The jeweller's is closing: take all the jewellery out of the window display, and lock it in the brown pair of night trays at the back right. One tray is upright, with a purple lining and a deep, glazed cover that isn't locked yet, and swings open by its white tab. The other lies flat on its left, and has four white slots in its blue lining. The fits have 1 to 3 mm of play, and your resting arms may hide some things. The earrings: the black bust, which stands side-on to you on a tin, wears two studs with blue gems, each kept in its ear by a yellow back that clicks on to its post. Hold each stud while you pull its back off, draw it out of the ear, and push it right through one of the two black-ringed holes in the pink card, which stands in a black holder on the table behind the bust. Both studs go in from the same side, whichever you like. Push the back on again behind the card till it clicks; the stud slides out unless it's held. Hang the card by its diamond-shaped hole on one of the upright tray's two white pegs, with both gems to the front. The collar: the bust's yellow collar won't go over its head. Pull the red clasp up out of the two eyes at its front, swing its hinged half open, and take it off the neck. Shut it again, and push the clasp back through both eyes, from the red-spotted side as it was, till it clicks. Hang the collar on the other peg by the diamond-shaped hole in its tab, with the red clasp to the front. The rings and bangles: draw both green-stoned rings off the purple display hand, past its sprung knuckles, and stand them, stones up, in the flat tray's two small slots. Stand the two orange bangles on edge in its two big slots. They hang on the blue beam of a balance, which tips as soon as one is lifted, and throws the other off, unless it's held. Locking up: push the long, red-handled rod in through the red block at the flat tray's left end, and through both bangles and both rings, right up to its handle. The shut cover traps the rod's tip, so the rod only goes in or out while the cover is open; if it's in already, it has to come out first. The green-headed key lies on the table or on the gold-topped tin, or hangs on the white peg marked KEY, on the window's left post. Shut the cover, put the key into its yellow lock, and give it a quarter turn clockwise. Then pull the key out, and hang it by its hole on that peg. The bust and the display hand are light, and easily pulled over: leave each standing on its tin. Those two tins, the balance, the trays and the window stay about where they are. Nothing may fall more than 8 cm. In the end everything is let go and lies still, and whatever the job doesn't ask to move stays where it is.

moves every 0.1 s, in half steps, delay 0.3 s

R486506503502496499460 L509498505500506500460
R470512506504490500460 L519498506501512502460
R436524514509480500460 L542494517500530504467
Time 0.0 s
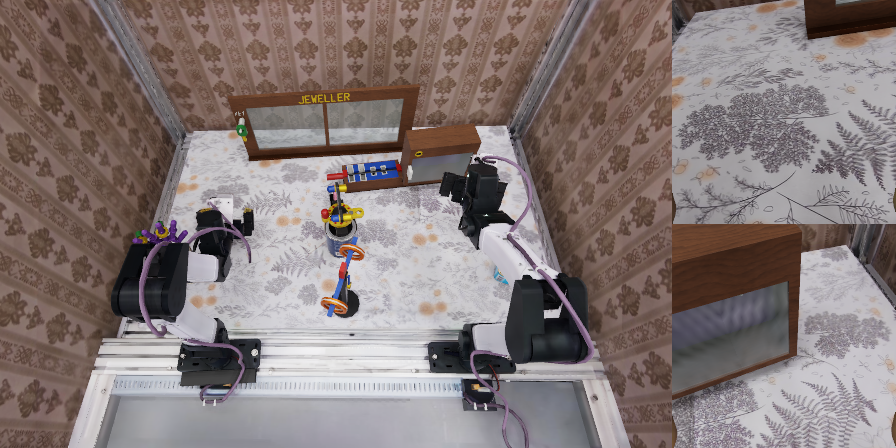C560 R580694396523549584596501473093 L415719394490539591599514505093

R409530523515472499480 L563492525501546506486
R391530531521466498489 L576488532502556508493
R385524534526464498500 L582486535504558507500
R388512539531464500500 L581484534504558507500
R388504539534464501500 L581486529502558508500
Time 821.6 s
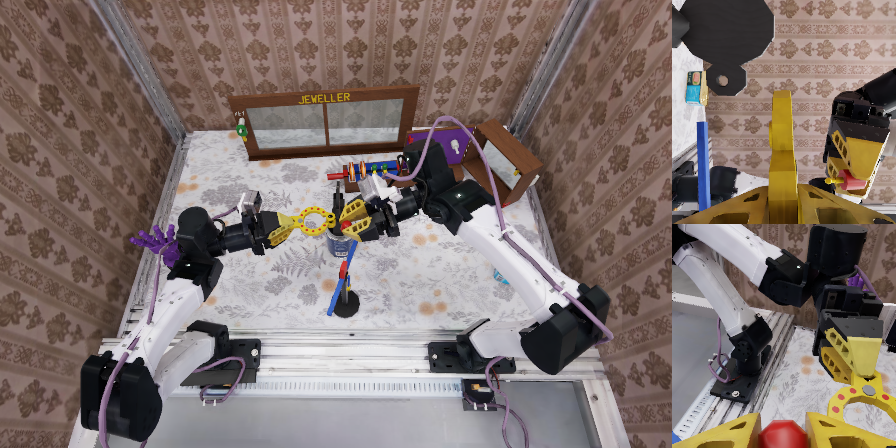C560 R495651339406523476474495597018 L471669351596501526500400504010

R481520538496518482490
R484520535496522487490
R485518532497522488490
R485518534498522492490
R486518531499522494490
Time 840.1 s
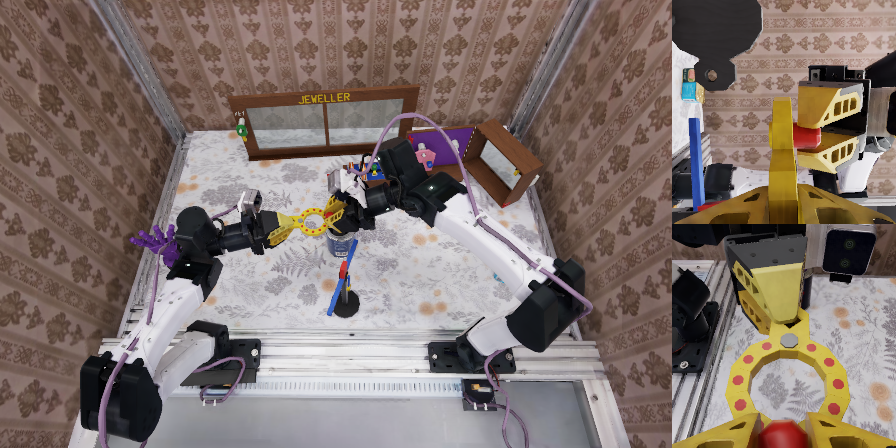C560 R488663351410544497496500600018 L472668350597500524500400502010

R518564509486512476490 L504446485530508494492
R518562509486512476490 L504446485530508494492
R518564509486512476490 L504446485530508494492
R518562509487512478490 L502446486530506494492
R517562507487512478490 L501446488530506492492
R517562507487512478490 L501448488530504492492
R518564509486512476490 L501450488528504493492
R518564509486512476490 L501450488528504493492
R516564510486512476490 L499450489528504493492
R516562510487512478490 L501454488526504494492
R514558511489512478490 L501456488524504495492
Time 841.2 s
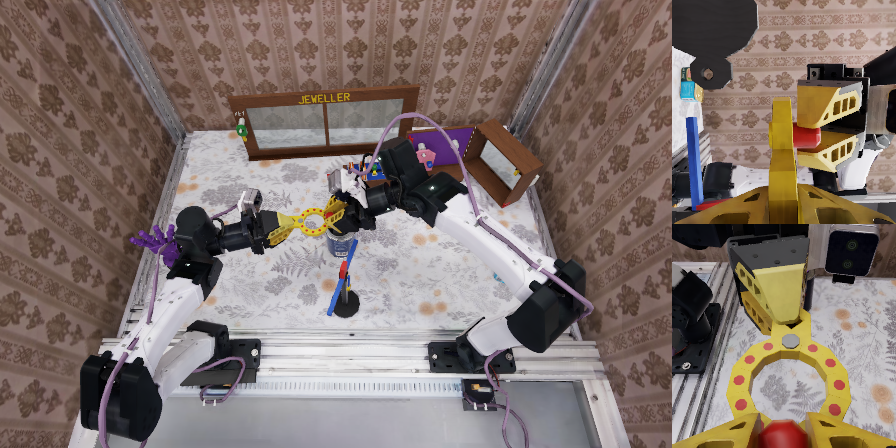C560 R488663350410544496495500600018 L472667350597499523499400500010

R512552512490512480490 L503464487520506495492
R511544513492510484490 L501472488516506497492
R509536513496510487490 L501478488512506497492
R506530513497510488490 L503484487508506498492
R507528514497510490490 L503486487508508498492
R505524515500510491490 L503490487504508498492
R503518516501508493490 L503496487502508499492
R503516516502508495490 L503500487500508500492
R502512517502508495490 L503502487498508501492
R502510517503508496490 L503506487496508502492
R502510517503508496490 L503506487496508502492
R502510517505508496490 L503506487498508501492
R502510517505508496490 L503506487498508501492
R500510518505508496490 L503506487498508501492
R500510518505508496490 L503506487498508501492
R502510517505508496490 L503506487498508501492
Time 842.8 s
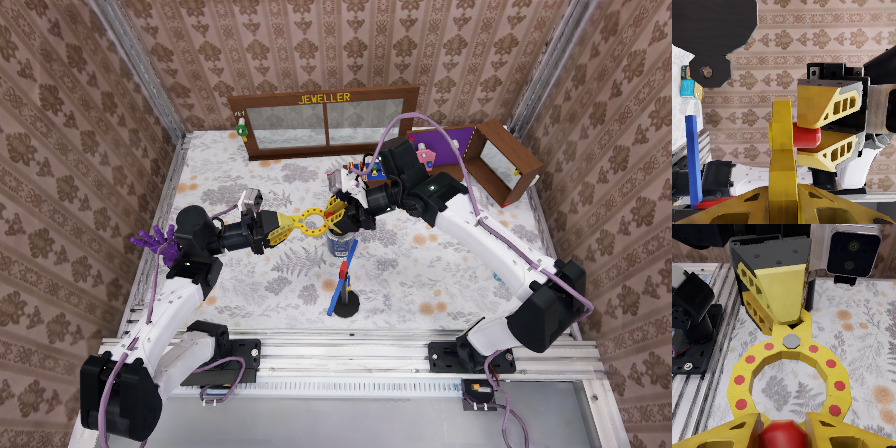C560 R488663350410543495495500600018 L472667350597500523500400501010

R502510517505508496490 L503506487498508501492
R500510518505508496490 L503506487498508501492
R500510518505508496490 L503506487498506501492
R500510518505508496490 L502506490498506501492
R501510520505510496490 L502506490
R501510520505510496490 L502506490
R501510520505510496490 L503506492
R501510520506510495490 L501506493
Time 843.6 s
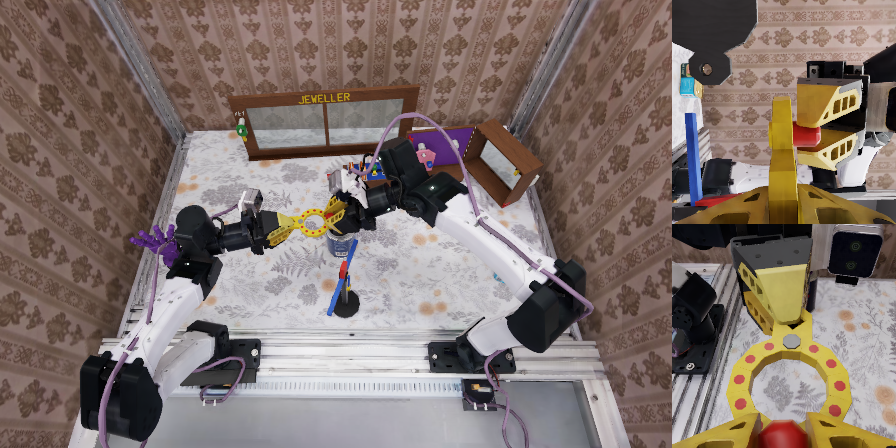C560 R488663349410543494494501600018 L472667349598500522500400501010

R501510520506510495490 L501506493
R502510521506510495490 L501506493
R502510521505510496490 L503506492
R502510521505510496490 L503506492
R502510521506510495490 L501504493
R500510522506510495490 L501506493
R500510522506510495490 L501506493
R500510522506510495490 L501506493
R500510522506510495490 L501504493
R500510522506510495490 L501506493
R501508520505510496490 L501504493
R500506518505508497490 L502506495
R500506518505508497490 L500506496
R499504516505506497490 L499510498496502500492
R498502514506506499490 L498512501494500501492
R496498511504504500490 L498514501494498501492
R495496509504504500490 L499518503492498502492
R496494506505502502490 L498520505489496501492
R496492506505502502490 L497522508489494501492
R496492506505502502490 L497522508487494502492
R495490504505502502490 L496524511487494502492
R496490506505502502490 L496524511487494502492
R496490506505502502490 L496524511487494502492
R496490506505502502490 L496524511487494502492
R496490506505502502490 L496524511487494502492
R496490506505502502490 L495524509487494502492
R496490506 L497522508489494501492
R497490504 L497520508489494501492
R497490504 L497520508489494501492
R497490504 L497520508490494503492
R497490504 L497520508490494503492
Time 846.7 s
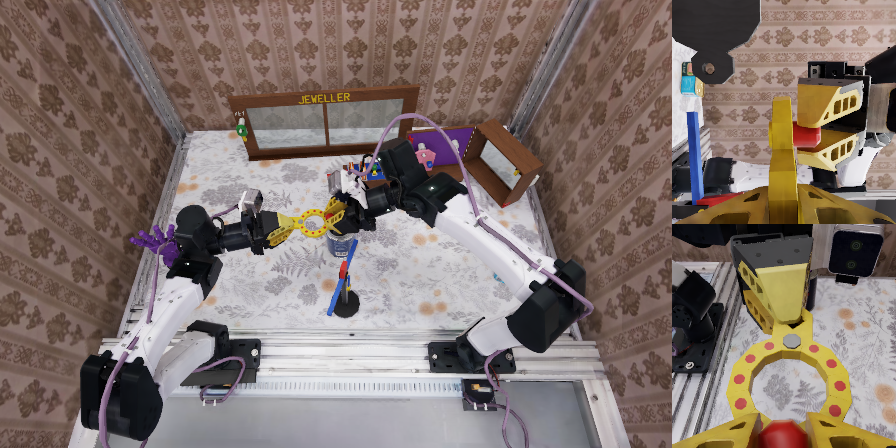C560 R488663350410544495495501600018 L472667349598500522500400502010

R497488504 L497520508490494503492
R497488504 L497520508492494502492
R497488504 L497520508492494502492
R497490504 L497520508492494502492
R497488504 L498520505492494502492
R497488504 L498520505492494502492
R499490503 L498520505492496502492
R499490503 L498520505492496502492
R498490501 L498520505492496502492
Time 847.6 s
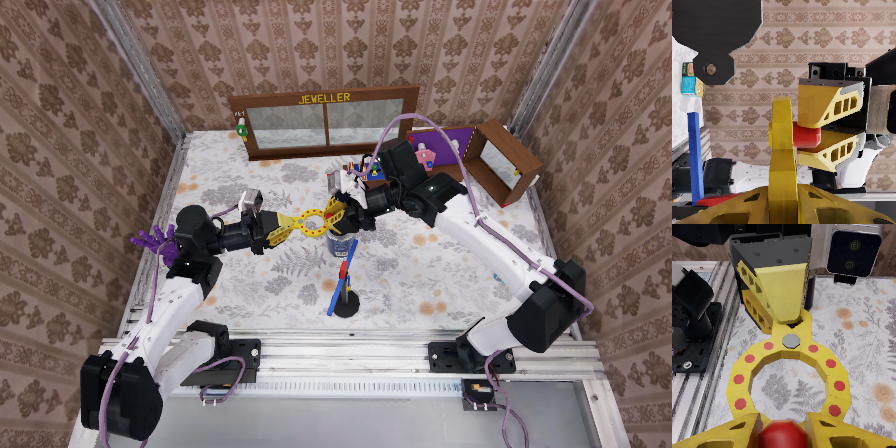C560 R488663350410544496495500600018 L472668350597500522500400502010

R498490501 L498520505492496502492
R498490501 L498520505492496502492
R499490503 L498520505492496502492
R498490501 L498518505492496502492
R498488501 L498518505492496502492
R497486499503498505490 L499516503492498502492
R499486498503498505490 L499514503492498502492
R498486496501498506490 L499514503494498501492
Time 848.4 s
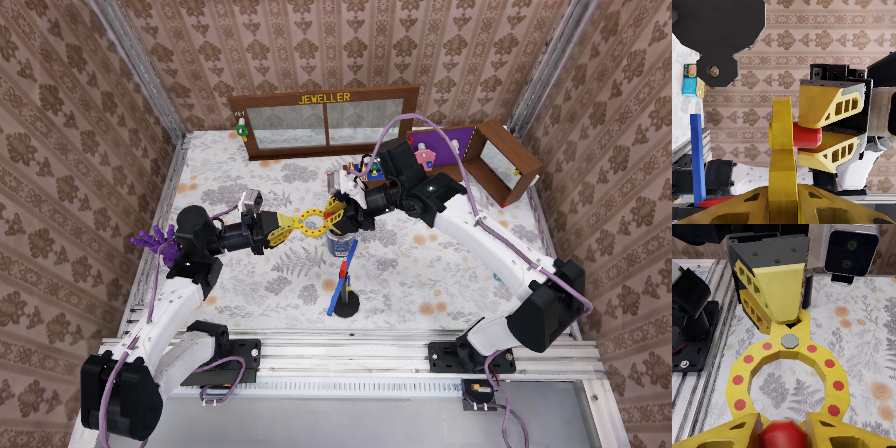C560 R487664350411545497496500600018 L472668350597501523500400503010

R497488495501496506490 L499512503494498501492
R497490495 L499510503
R496490493500496504490 L499508503496498500492
R496492493 L499506503
R497494490497496504490 L499504503498498501492
R498496492 L499502503
R498498492496496502490 L499500503500498500492
R498498492496496502490
R499500489496496502490 L499498503
R499500489496496502490
R499500489496496502490 L500498504
R499500489496496502490
R497500490496496502490
R497500490496496502490
R498500492496496502490
R498500492496496502490
R498500492496496502490
R500500491496496502490
R497500490496496502490
R498500492496496502490
R498500492496496502490
R497500490496496502490
R500498491496496502490
R500500491496496502490
R498500492496496502490
R498500492496496502490
R498500492496496502490
R499498489496496502490
R500498491496496502490
R499498489496496502490
R499498489496496502490
R500498491496496502490
R499498489496496502490
R499498489496496502490
R499498489496496502518
R499498489496496502518
R499498489496496502515
R500500491496496502500 L502496490
R500500491 L502494490505504497491
R500500491 L502494490505504497491
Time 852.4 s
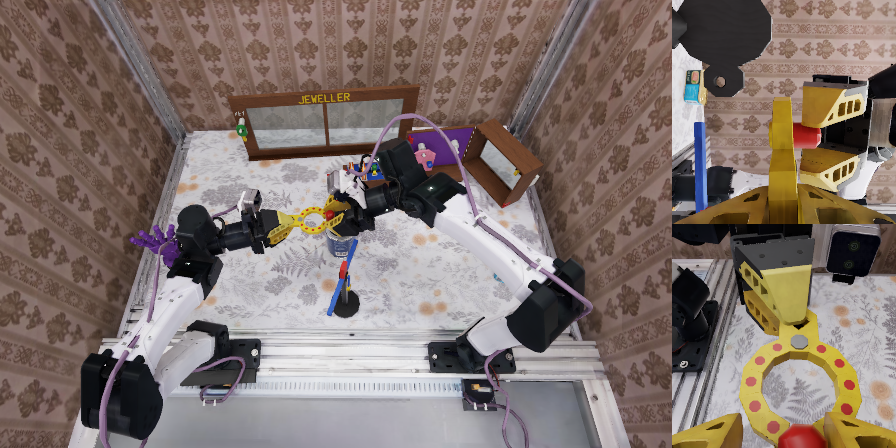C560 R487664350411545497496500600035 L471669352597501526500400505010

R515488495 L500494491504504498491
R529480499498498501500 L500494491504504500491
R530478498 L500494491504504500491
R534472497 L500494491504504500491
R531466496504500498500 L502494490504504500491
R531464496 L502494490506506499491
R530466497 L501492488506506499491
R530470497 L501492488506506499491
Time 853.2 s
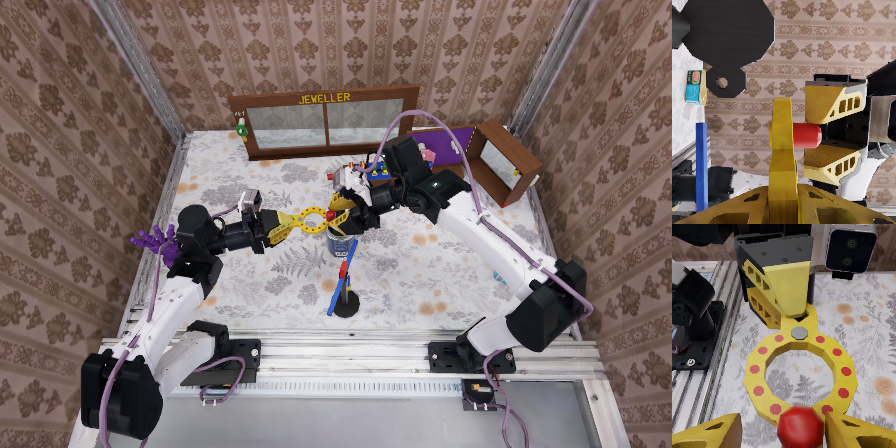C560 R491662351411544495496503600035 L471669352596502527500400506010

R525474497506500499500 L503492487506506499491
R523472497507500501500 L503492487506508499491
R523470497507500501500 L502492486504508500491
R526468498507502501500 L502492486504508500491
R521470497509502500500 L502494486504508500491
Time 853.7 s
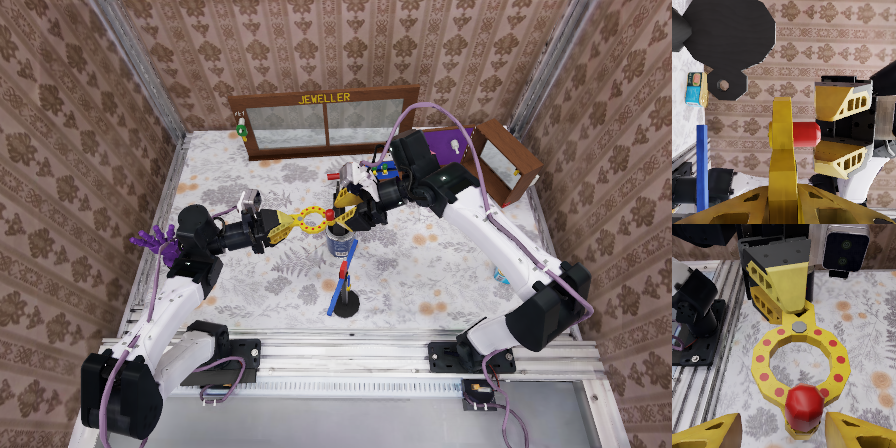C560 R493660351411545495496504600035 L471669352596502527500400506010

R518476496507500501500 L502494486504510500491
R515476495507500501500 L502494486504510500492
R513476496507500501500 L502494486504510500491
R513476496509502500500 L502494486504510500491
R512476497509502500500 L502496486504510500491
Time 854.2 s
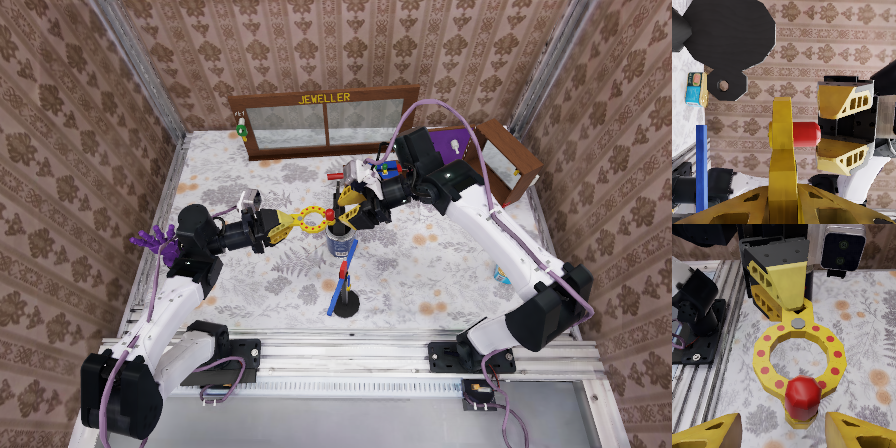C560 R495659351411545495496504600035 L471669352596502527500400506010

R512476497509502500500 L502496486504508500491
R512478497509502500500 L502496486504508500491
R512478497509502500500 L501496484504510500491
R512478497507502501500 L501496484506510499491
R512478497509502500500 L501496484506510499491
R512478497507502501500 L501494484506510499491
R513478498507502501500 L502496486506508499491
R512478497507502501500 L502494486506508499491
R512478497509502500500 L502494486506508499491
R513478498507502501500 L501496484506510499491
R512478497507502501500 L501494484506510499491
R512478497507502501500 L501494484506510499491
R512478497507502501500 L502494486506508499491
R512478497507502501500 L502494486506508499491
R512478497507502501500 L501494484506510499491
R511480499507502501500 L501494484506510499491
R509486500506500499500 L501496484506510499491
R505496502 L502494486506508499491
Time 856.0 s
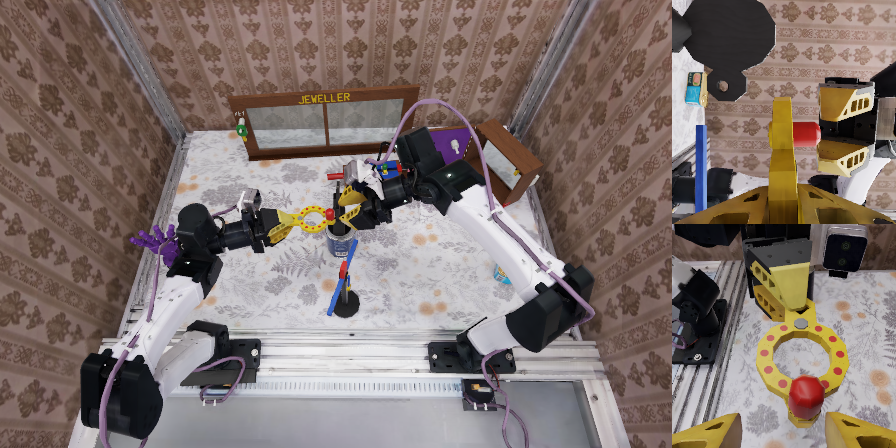C560 R496658351411545495496503600035 L471669352596502527500400507010

R504504503 L502494486506508499491
R502506504 L501496484506510499491
R500506504 L501494484506510499491
R500506504 L501494484506510499492
R500506504 L502494486506508499491
